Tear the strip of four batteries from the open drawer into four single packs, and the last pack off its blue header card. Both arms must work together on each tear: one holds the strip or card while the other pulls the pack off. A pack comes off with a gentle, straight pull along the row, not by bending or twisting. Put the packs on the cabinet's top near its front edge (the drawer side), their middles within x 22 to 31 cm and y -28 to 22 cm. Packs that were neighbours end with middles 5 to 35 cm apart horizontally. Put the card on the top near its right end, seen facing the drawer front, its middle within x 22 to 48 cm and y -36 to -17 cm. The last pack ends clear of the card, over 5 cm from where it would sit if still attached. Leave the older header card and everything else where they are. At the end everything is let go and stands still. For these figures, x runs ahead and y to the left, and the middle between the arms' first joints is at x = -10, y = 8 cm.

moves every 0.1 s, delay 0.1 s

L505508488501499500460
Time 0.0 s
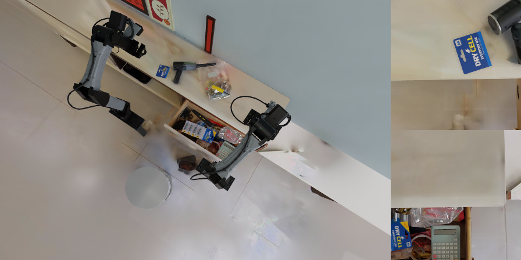C575 R572736322524588541584502445098 L427738418527588539583499445088

L511515476502497501460
L520521465503496500460
L524521462504494498464
L529528459504492497476
L532534458503490497493
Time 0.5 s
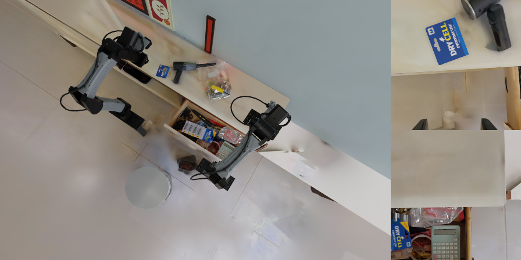C575 R572736322524588541584502445098 L438749403529588537580499440024

L535540458502487499500
L536543460502485499500
L537542462504483498500
L537540462505483497500
L537537462505483495500
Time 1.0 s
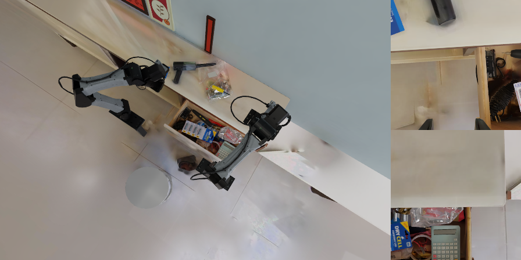C575 R572736322524588541584502445098 L458771378526589538582500443024

L538536462506483493500
L543532460505484491500
L547528458504486490500
L548529457504487490500
L552526455503488489500
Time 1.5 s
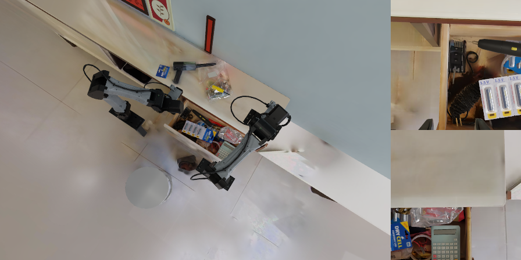C575 R572736322524588541584502445098 L475790357524587543587500452024

L554527455503490489500
L554530455502491489500
L552538460502492490500
L549545464502493491500
L543555475498495497500
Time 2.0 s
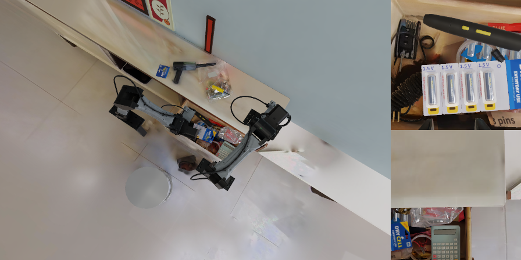C575 R572736322524588541584502445098 L492808340525585546591496458024

L538561483493497502500
L530557491491499504500
L525553495490499505500
L519541499492500504500
L517532499493501503500
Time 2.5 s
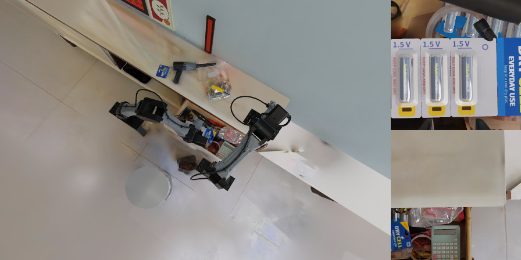C575 R572736322524588541584502445098 L500834336517590539592499462024

L514521498495502502500
L515515498496502500500
L514507498498502499500
L512502499
L512499499
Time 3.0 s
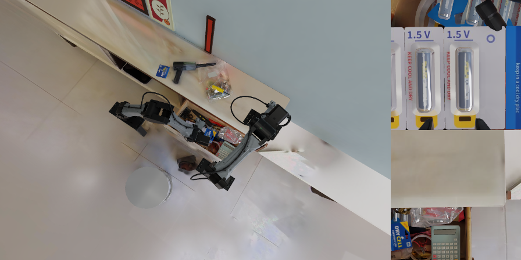C575 R572736322524588541584502445098 L501841336514592535592501461024

L511498500
L511499500
L511499500
L511499500
L511499500
L510499500
L510499500
L508499501
L508499501
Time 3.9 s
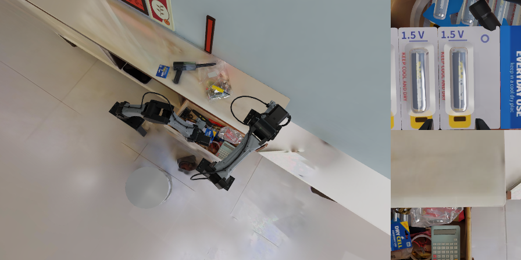C575 R572736322524588541584502445098 L502841336515592535592500461024

L508499501
L507499501
L507499501
L507499500
L507499500
L507499500
L506500501
L506500501
L505500501
L505499501
L505499500
L504499501
L504499500
L504500501
L504500501
L504500501
L504500501
L504500501
L503499500
L502499500
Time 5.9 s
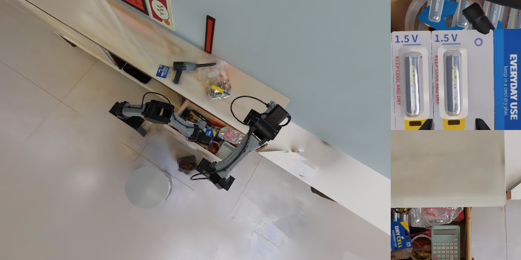C575 R572736322524588541584502445098 L503841336516592535592499460024

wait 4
L502513505495500503500
L503527509490499506500
L501533512490499507500
L498532510492500507500
L498518501495502504500
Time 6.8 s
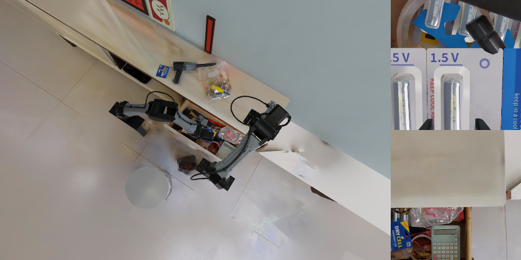C575 R572736322524588541584502445098 L505850341510595528593502463024

L501506495496502502500
L501500494497502500500
L500500495
L497501497
L496501498
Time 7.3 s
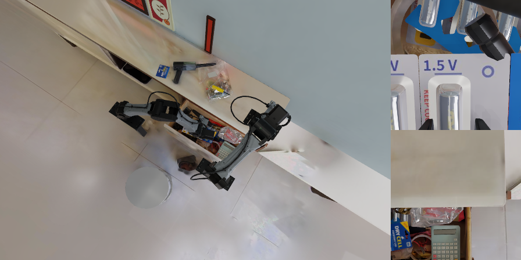C575 R572736322524588541584502445098 L506852340510596525592501461024

L496501498
L496501498
L496501498
L496501499
L496501499
L496501499
L496501499
R500500500500500500460 L496500499500500501476
R500500500500500500460 L496500499500500501476
R500500500500500500463 L496500499500500501490
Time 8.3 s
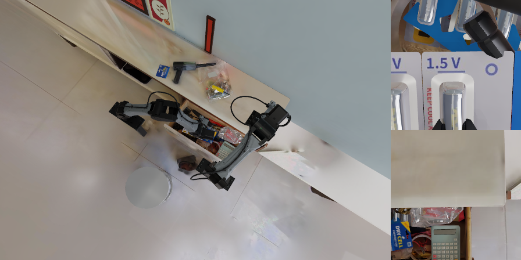C575 R572736322524588541584502445054 L506852340510596525592500461011

R500500500500500500481 L496500499500500501490
R501503501500500502491 L500494499500500500490
R502507502499501503500 L505488500500500498490
R501513507501500507500 L507476500
R499518512503500509500 L509464499499500497490
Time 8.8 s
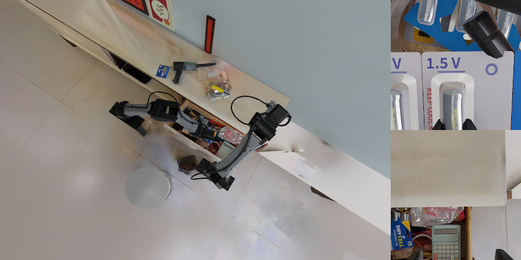C575 R572738322522589540584504445041 L505851340510596525592501461011

R497523518507500513500 L511446499499500496490
R494526522510500517500 L517430498499500494490
R490530524512500521500 L515419499498502492490
R486532526514500524500 L514417499497503490490
R482533526515500527500 L513414499495506488490
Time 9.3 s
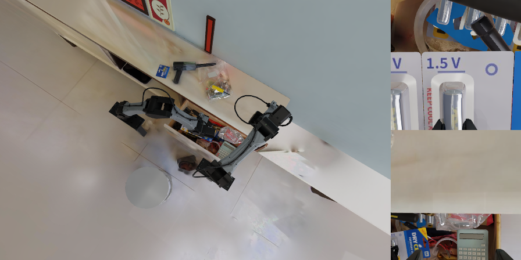C575 R572750330505587549581525448041 L506832339510597524592501460011

R480532525516500530500 L509416499494508487490
R477530523517500532500 L506418499493510486490
R476528520518500533500 L504420498493511486490
R474523516519500533500 L513420506492511485490
R473519513519500533500 L523419514492512484490
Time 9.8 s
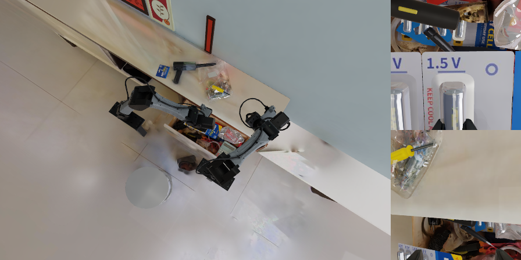C575 R564767338474570566563565457041 L511800339531594511584479451011

R473513510519501532500 L535445531493511487490
R474510507518501531500 L545466542494511488490
R476505503517501528500 L542481543497509492490
R478502500515500526500 L537494539498507497490
R482498499513500522500 L529499527499506499490
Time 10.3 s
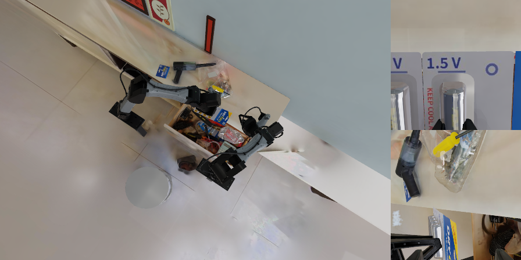C575 R556774339456545578536588470041 L526791358540592504579468447011

R487496499512500519500 L525495520499505498490
R492492501509500511500 L518491510500504497490
R496489502507499504500 L511489504500503497490
R498489502505500501500 L506491500500502498490
R499491501504500500500 L505493500
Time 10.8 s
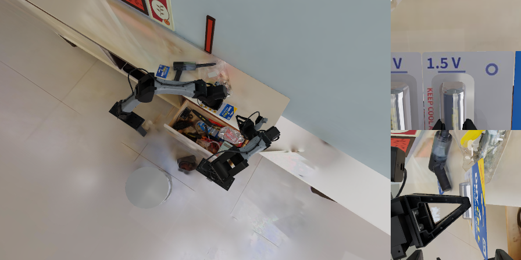C575 R553774339452535581527593476041 L530791361541591503577467445011

R499492501504500500500 L505493501
R498492500503499500500 L504494500
R498492500503500500500 L504493501
R498492501503500500500 L504494501
R498493500503500500500 L504494501
R498493500503500500500 L504494501
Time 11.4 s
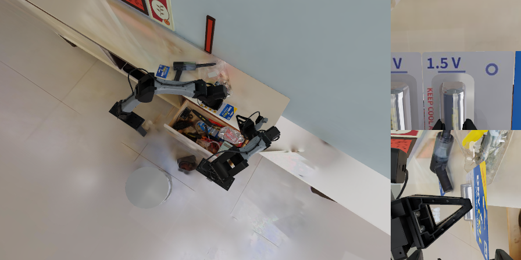C575 R554774339452534581527593476041 L530791361541591503577467445011

R498493500503499500500 L504494501
R498493500503499500500 L504494501
R498493500504499500500 L504494501
R499493501504499500500 L504494501
R498493500503499500500 L504494501
R498493500 L502496501
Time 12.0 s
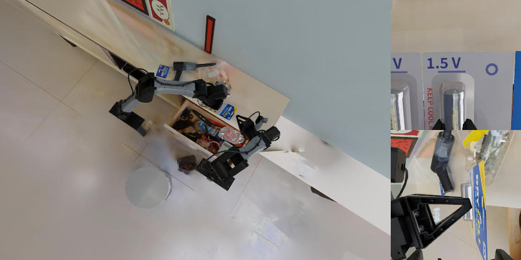C575 R554774339452534581527593477041 L531789361542591502576466444011

R499493501503500500500 L501498501
R499493501503500500500
R498493500
R494510505503499502500 L500500500
R488527510502499504500
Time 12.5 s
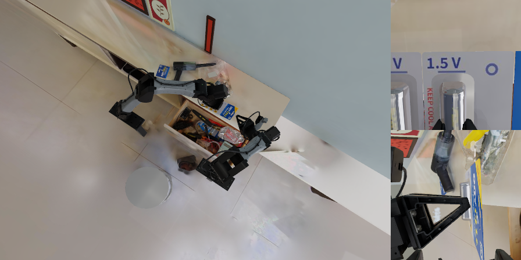C575 R554774340453533582529593479041 L531789361542591502576466444011

R482533517499500506500
R477532521495501509500
R479522521493502510500
R481518519491503511500
R489512511491504510500
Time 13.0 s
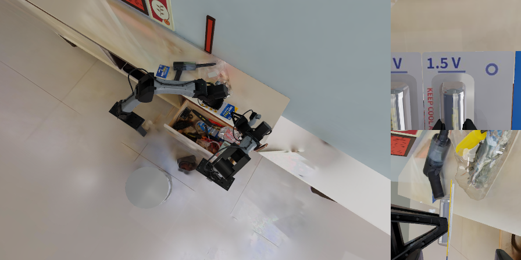C575 R547785349452531582531593483041 L531789361542591502576466444011

R494508504492503508500
R500500501497502504500
R501493502501500500500
R501494502
R501494502
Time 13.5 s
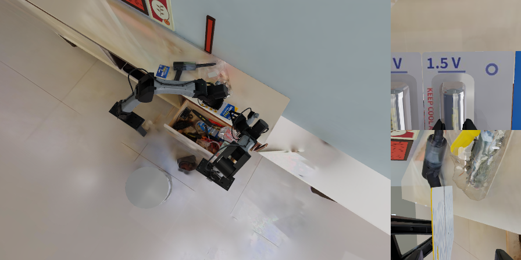C575 R547786350452532582526594478041 L531789361542591502576466444011

R501494502
R500494502
R500494502
R500494502
R501494502
R501494502
R501494502
R501494502
R501494502
R501494503
R501494503
R500495502
R500495501
R500495501
R500495501
R500495502
R500495502
R500496501
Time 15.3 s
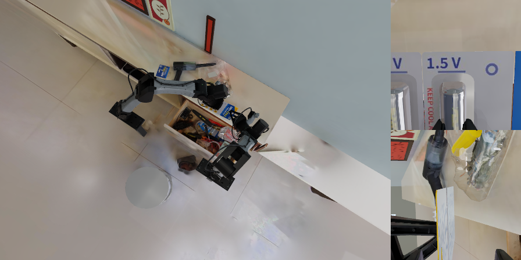C575 R547785350453532582527594479041 L531789361542591502576466444011

R500497501
R500497501
R500497501
R499497501
R499497501
R500497501
R500497501
R500497501
R499498501
R499498501
hold
R499498500
R499498500
R499498501
R499498501
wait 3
R499499500500500500460 L499500499
R500500500500500500460 L499500499
R500501500500500500486
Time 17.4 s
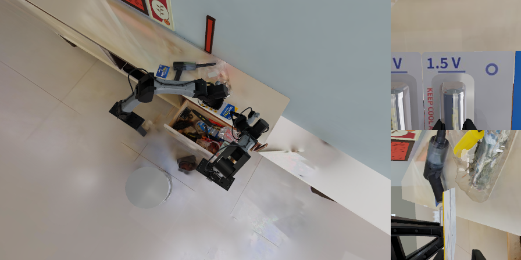C575 R547784350452531582527594480001 L531789361542591502576466445011

R501504500
R501504500 L498496499
R501503500 L496493499
R501504500 L492494502
R501504500 L488495504
R501503500 L484496507
R502503499 L483497509
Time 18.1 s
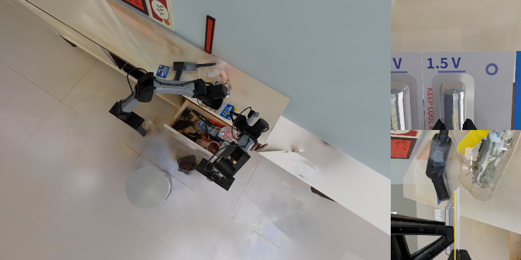C575 R546784351451531581527594481001 L530790361543590501576465445011

R503503499 L481499511
R505504499 L479501514
R505504499 L476497518506502499490
R505504499 L471491522510503499490
R519507498497503498500 L460488521518507506490
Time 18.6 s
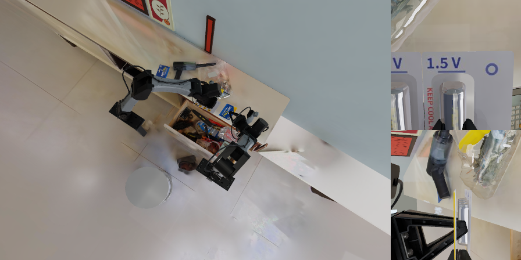C575 R546784350451531581527594480001 L518796367536593504578472444011

R533511496496503495500 L453488519525510512490
R548517495494502489500 L447491520531512516490
R555521493492501483500 L445493524533513517490
R562523491491499477500 L458514527521511513490
R566525490490498473500 L472534531508508509490
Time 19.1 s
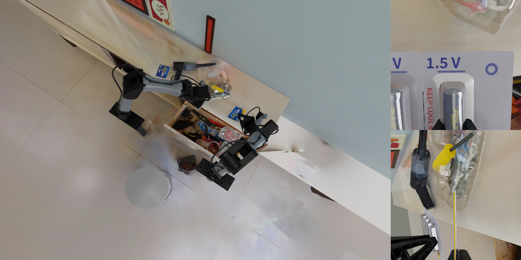C575 R563787348456544579529590466001 L499799373520595525573503432011

R565531489491497475500 L494534527499505504490
R561536487491497479500 L507529523494503502490
R545543488493497486500 L511523510493504501490
R531547490496497490500 L512517504493504500490
R509546491497497497500 L513504501496504497490
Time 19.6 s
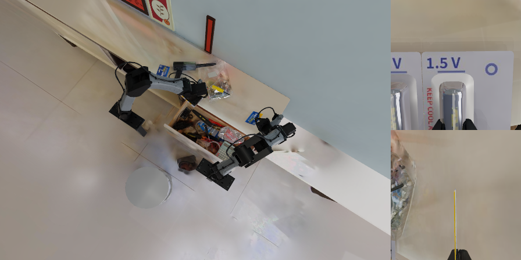C575 R585798345467559574548578459001 L497811381517597520572502430011

R498541492498498501500 L511500501498503498490
R493528493 L508500500
R491521492498500504500 L507500501
R494512495498500502500 L507500501
R496506498499500501500 L507500501
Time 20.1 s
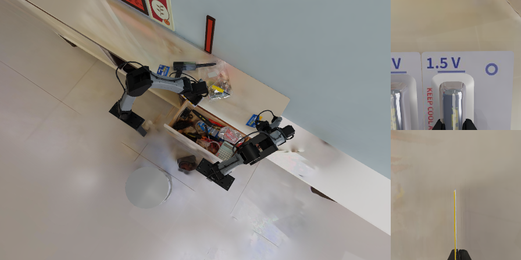C575 R586805344468560573551576460001 L498812381518597519571500430011

R496506497 L507500501
R496507497 L507500501
R496507497 L505500501
R496507497 L503500501
R496506497
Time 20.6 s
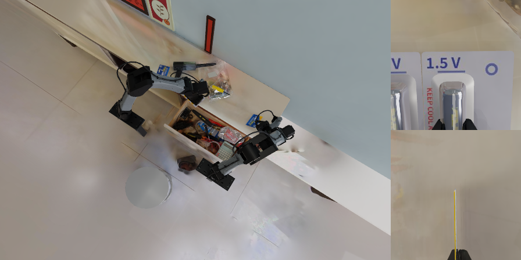C575 R586805344468560574551576460001 L500812381519596518570500429011

R496507497
R496507497
R496507497
R496506497
R496507497
R496507497
R496507497
R496506497
R496506497499500502523 L499500500500500500514
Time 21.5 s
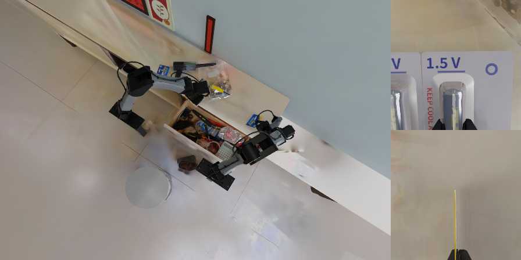C575 R587805344468560574551576461005 L501812381519597518570499428012

R496506496499500502523 L499500500500500500513
R496502499500500502514 L500494500500500499510
R497497502502499502500 L501489500501500498500
R501497491 L501486500
R507497479 L502482501501500497500
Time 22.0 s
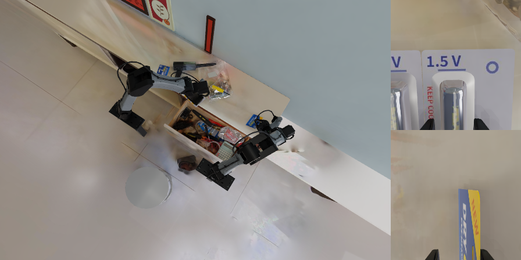C575 R586804343466559573549577460022 L500812381518597517570500428022

R509483468504499498500 L503480501501500496500
R510470462505499493500 L504478501501500496500
R482461470503499487500 L504475501501500496500
R459454480501498481500 L505472501501500495500
R434470496498500479500 L505470501502500494500
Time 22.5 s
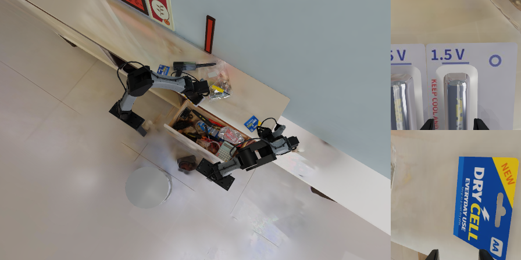C575 R582792330472560575554574461022 L499810381516597517570501428022

R426491510497503479500 L504469501502500494500
R420509516494507483500 L503470501501500498500
R422517515491513485500 L502474501500500503500
R430520514491517483500 L503471502499498503500
R440521513491522480500 L504473502499497503500
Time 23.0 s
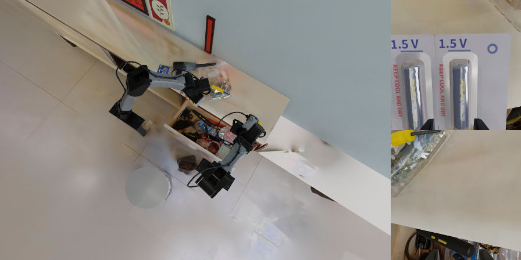C575 R545787341490563577583548472022 L499802381512598516570503428022

R450520516492526477500 L497480503498498507500
R458516520493529472500 L491485503498499510500
R463512521496530470500 L489487505498499511500
R464499526503529468500 L489486505498499511500
R460491529508525472500 L492499506497499508500
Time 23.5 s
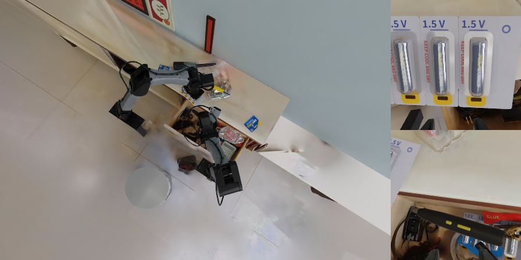C575 R511796350518572567591514461022 L494795382495599512570512429022

R454487531511521476500 L493512506496500505500
R449487531512517485500 L493518506495500504500
R445489531512513492500 L493518505494500503500
R466500535512514496500 L499513504495501501500
R488511538512515497500 L505509504496501499500
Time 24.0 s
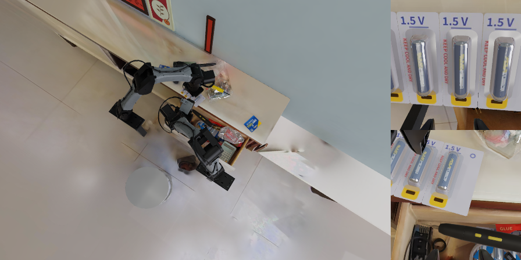C575 R486795363539564566586499450022 L493799386490599506570512430022

R510517529509514494500 L508509502496501498500
R520517522507512493500 L509507502496501497500
R518507514507509494500 L507504502498501497500
R512501508505506495500 L505501501
R507498505504504495500 L504499500
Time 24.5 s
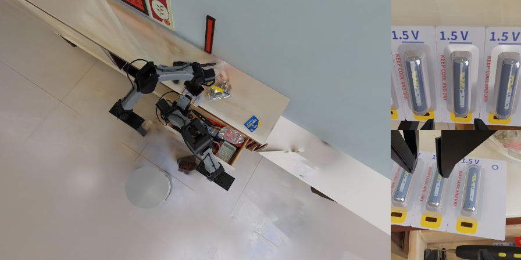C575 R488801370548559565580500441022 L494803387490599502569508429022

R506499505504503496500 L504499500
R507500503503503496500 L504499500
R507501502503503495500 L504499500
R508502502502503495500 L504499500
R507502502502503495500 L504499500
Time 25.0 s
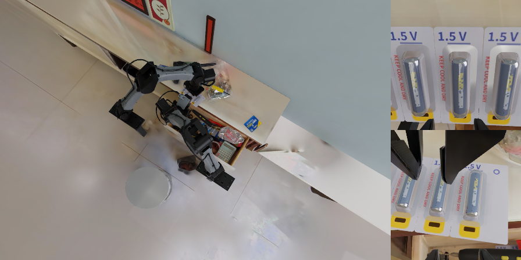C575 R488800371548559565580500440022 L494803387490600502569508428022

R507502502502503496500 L502499500
R507502502502503496500 L502499499
R507502502502503495500 L501499499
R507502502502503495500
R507502502502503495500
R507501502502503496500
R507501502502503496500
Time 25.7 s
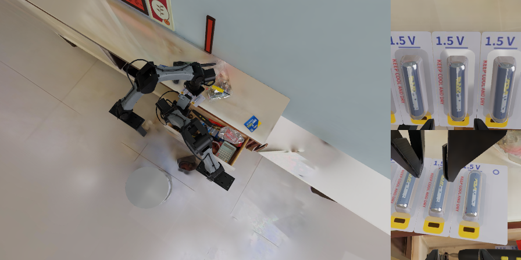C575 R488800371549558565580500440022 L495803387491600502569508428022

R506501502502502496500
R506501502502502497500
R505501501501502497500
R505502501501502497500
R505501501501502497500
R505501501501502497500
R505501501501502497500
R505501501501502497500
R505501501501502497500
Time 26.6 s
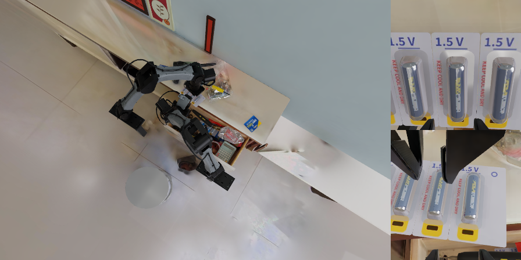C575 R488800371550557565579500439022 L495803387491600502569508428022

R505501501501501497500
R504500501
R503500501
hold
hold
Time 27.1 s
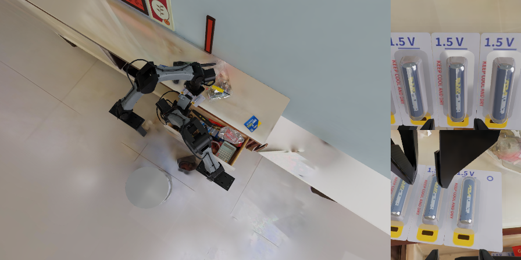C575 R489800371552555565579499438022 L495803387491600502569508428022

hold
R506508506501503499500 L504510503496500500500
R512515512502507498500 L508521505493500500500
R518521518503509497500 L510527507491500501500
R520521520505509498500 L507531508491501502500
R517515517505507498500 L504521504493501502500
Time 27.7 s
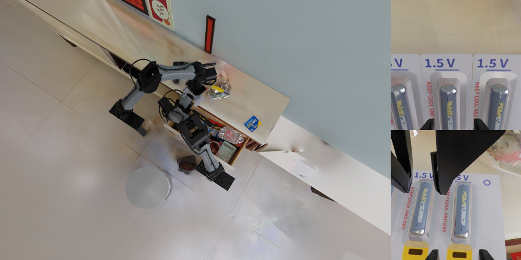C575 R496808377559552561573498431022 L497809389491599495570503429022

R513511513503505497500 L503511501496502501500
R506504508502503498500 L502505500
R501500505 L500505500
R499498503 L500506500
R499499502 L499506500
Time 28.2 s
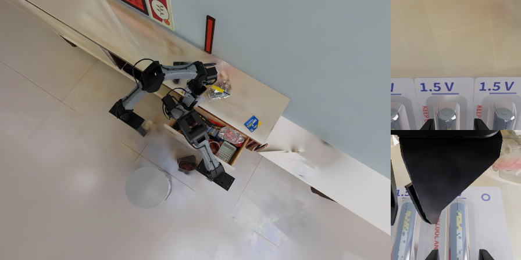C575 R498810379563550560570497429022 L498810389492599493570501428022

L499506500
L499506500
L499506500
L499506500
L499506500
L499505500
L499505501
L499505501
L499506501
L499505501
L499505502
L499505502
L499505502
L498505502
L498506502
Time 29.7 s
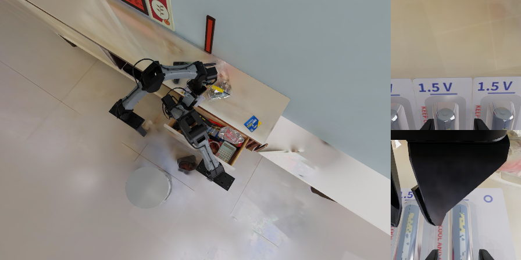C575 R498810379563549560570498429022 L498810389492599493569501428022

L499505501
L499504501
L499503501
L499503501
L499503501
L499503501
L499503500
L499503500
L499503501
L499503500
L499503501
R500500500500500500477 L499501500500500500477
R500500500500500500477 L500500500500500500477
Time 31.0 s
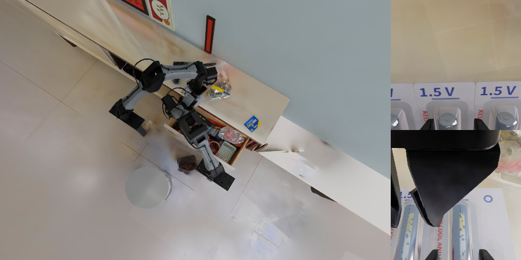C575 R498810379563549560570497429011 L498811390491599494569502428011

R499500501500500501490 L500500497499500500490
R499500500500499501490 L500500497499500500490
R500498498500499501490 L500500497499500500490
R501495496 L500500497
R505495491 L500500497
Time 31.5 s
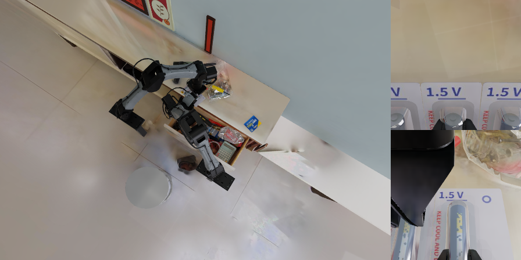C575 R498810380563549560570498428011 L498811390491599493570501428011

R508494488 L500500497
R511493484 L500500497
R513493483
R515491481
R515488481 L499500501
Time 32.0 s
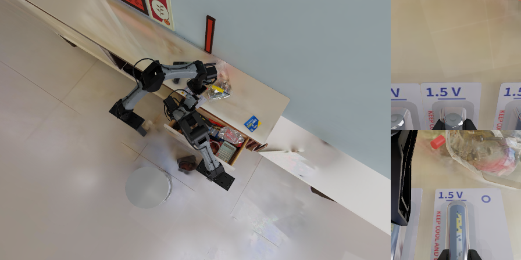C575 R501810375563549560570499428011 L498811389492599491570499428011

R518482475498498501490 L499500501
R520477470498498503490 L499500502
R534480465498496503490
R547486462499495503490
R558495457495493501490
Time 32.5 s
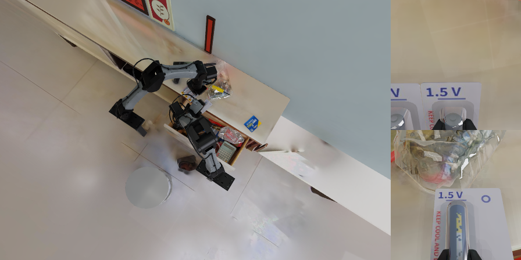C575 R513804365561549562570504429011 L498811389492599491570499428011

R559499454492490500490
R556503458491488499490
R552507463490487498490
R540517484491492495490
R529526503492497493490
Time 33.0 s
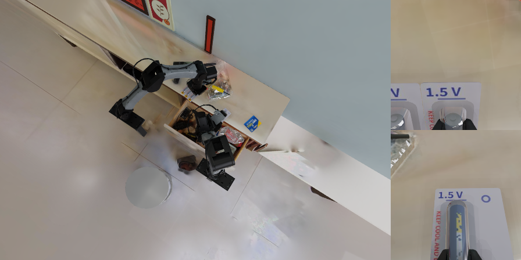C575 R539802351559549564571506430011 L498811390492599492570500428011

R516528509493499494490
R511524505493500496490
R503508506
R500501504
hold
